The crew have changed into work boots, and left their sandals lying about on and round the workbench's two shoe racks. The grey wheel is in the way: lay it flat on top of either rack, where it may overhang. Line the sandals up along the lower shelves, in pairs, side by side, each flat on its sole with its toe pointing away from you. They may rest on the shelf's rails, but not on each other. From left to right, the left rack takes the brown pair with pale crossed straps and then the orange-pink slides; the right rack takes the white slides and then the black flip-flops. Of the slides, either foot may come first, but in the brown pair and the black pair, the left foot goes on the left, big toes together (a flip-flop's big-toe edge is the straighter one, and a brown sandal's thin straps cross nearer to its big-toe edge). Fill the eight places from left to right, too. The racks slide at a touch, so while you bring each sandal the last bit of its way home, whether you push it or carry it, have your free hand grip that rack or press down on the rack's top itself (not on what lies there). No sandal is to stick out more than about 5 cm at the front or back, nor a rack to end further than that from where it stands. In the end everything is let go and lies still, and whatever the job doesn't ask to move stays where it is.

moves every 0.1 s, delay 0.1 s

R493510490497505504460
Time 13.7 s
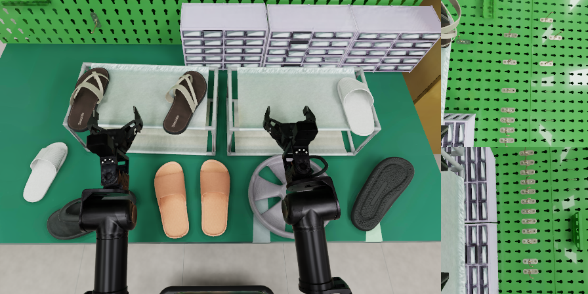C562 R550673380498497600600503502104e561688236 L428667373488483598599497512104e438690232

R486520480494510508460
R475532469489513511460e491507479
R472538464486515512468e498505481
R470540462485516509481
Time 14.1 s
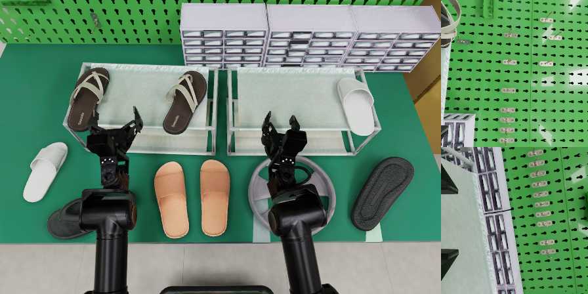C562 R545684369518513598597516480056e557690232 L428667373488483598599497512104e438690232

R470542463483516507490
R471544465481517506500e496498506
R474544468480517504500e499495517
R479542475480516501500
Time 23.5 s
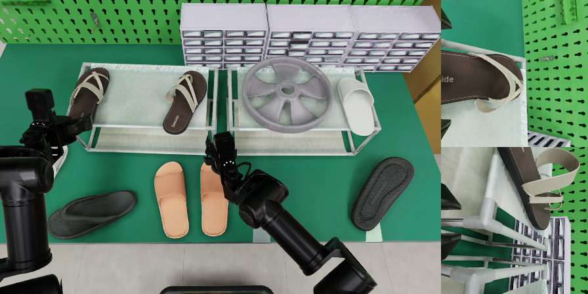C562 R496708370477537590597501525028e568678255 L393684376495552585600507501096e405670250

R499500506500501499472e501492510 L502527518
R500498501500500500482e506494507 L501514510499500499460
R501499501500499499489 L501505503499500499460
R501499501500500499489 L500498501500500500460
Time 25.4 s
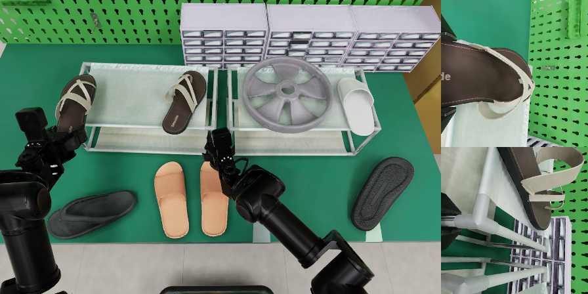C562 R496708372477537590597500525012e567676258 L394680354489549586599500512074e411680235

L496512430502495501490
L495516430502495501490e513514423
L497522434503496500490e514506416
L496529437502495501490
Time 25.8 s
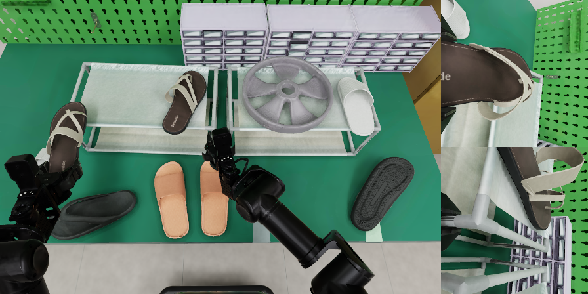C562 R496708372477537590597500525012e567676258 L393684329484544588598500518074e416686209

L501542450497500500490
L504550462493505500490
L504558480491508500490e482481468
L506563493490510500490e475484485
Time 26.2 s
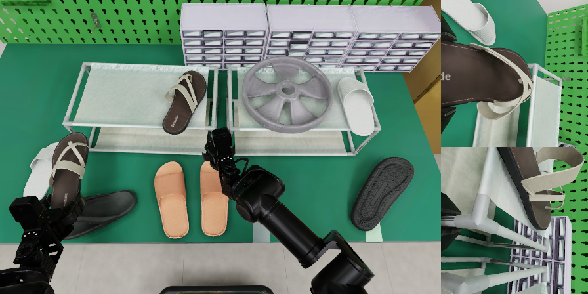C562 R496708372477537590597500525012e567676258 L394702314488548587599500513074e418684189

L505552504491508500490
L505538511494505500490
L503515511498502500490
L502504505
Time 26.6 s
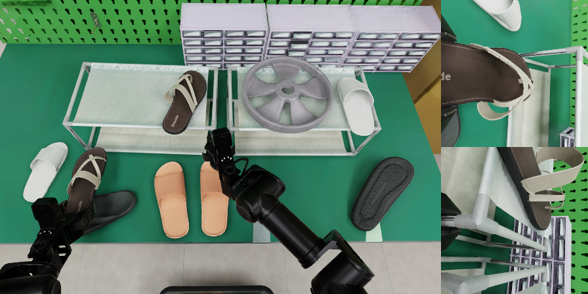C562 R496708372477537590597500525012e567676258 L396718317495556582600501505074e413681188

L500499502
hold
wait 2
L501507516500501501490
L502516532499501502490
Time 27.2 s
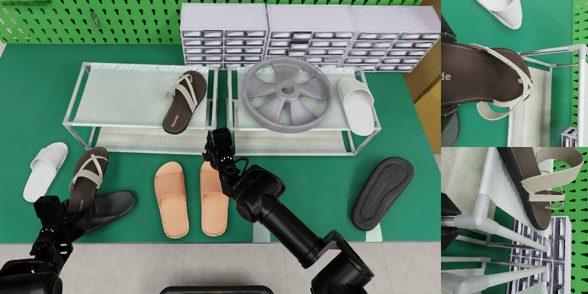C562 R496708372477537590597500525012e567676258 L396719319495557582600502505074e412682193

L504517547
L505514554502501501490
L504509559
L505510558
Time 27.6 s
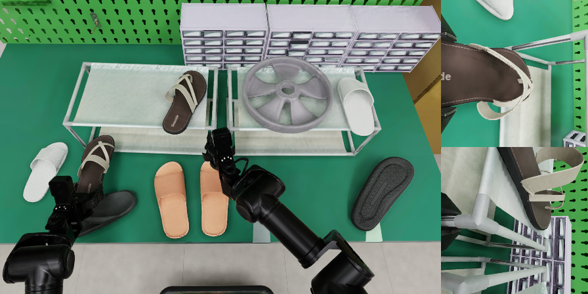C562 R496708372477537590597500525012e567676258 L396726338494556582600504505074e411684210

L504506560
L505505560
L504505558
L505507557
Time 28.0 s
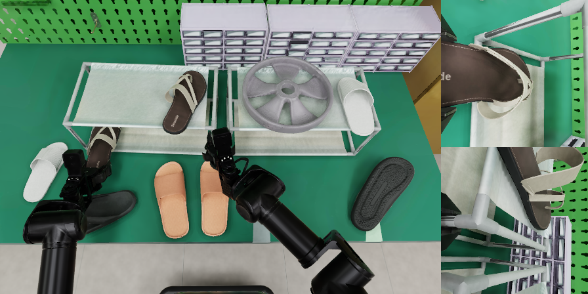C562 R496708372477537590597500525012e567676258 L397730361494556583600504504074e413683231

L505509547
L505510539
L504512528
L504513522501500500490
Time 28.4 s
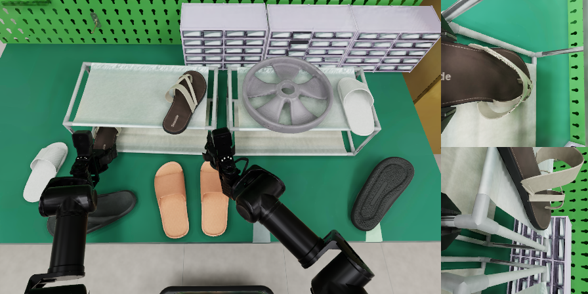C562 R496708372477537590597500525012e567676258 L397734376494556583600504504074e416678248

L503508512501500500514
L503504504500500499512
L502501500500500499510
L502501499
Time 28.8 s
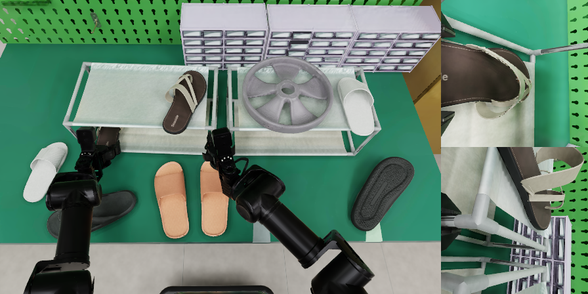C562 R496708372477537590597500525012e567676258 L397736379494554584600504505084e418676253

L502502499
L502503498
L502503498
L501502499
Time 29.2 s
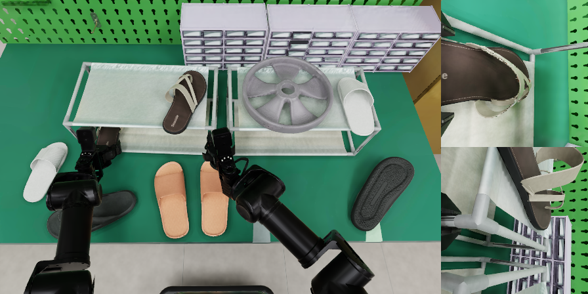C562 R496708372477537590597500525012e567676258 L398736379494555584600504505085e418676253

hold
hold
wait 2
L500491488
L500484475
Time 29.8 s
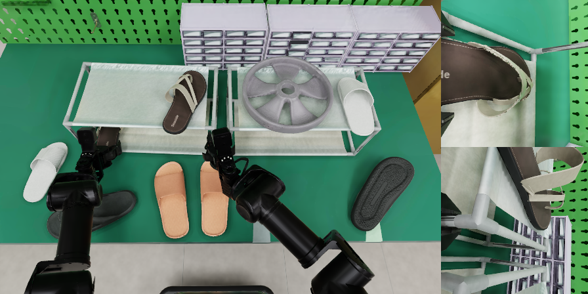C562 R496708372477537590597500525012e567676258 L399735378494555583600503505085e417677250

L507475468500502501511
L515469468499503501511
L529459476500505500508
L537454482500506499500
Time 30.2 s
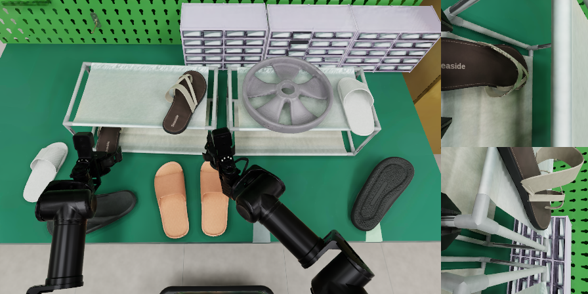C562 R496708372477537590597500525012e567676258 L405723366498556583600503501095e415682239

L544452489501507499500
L545451493501507500500
L548453496501508500500
L549451499502509499500
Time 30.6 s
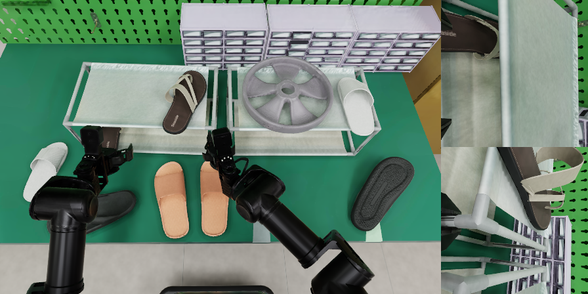C562 R496708372477537590597500525012e567676258 L423705363506556582600502491095e416683238

L550451500503509499500
L550451501503509500500
L552453503503509500500
L552453504503509499500
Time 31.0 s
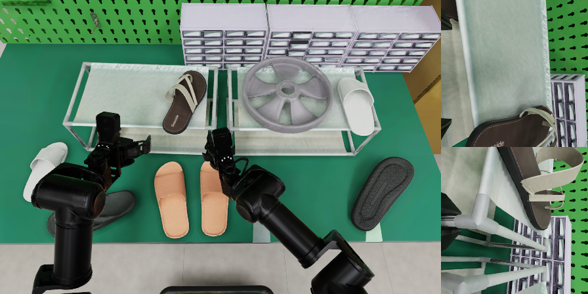C562 R496708372477537590597500525012e567676258 L440690362515555582598501481095e419681244

L551458505503509499500e508486529
L548463507502509500500e507484529
L536479510501506501500
L532489512501504500500
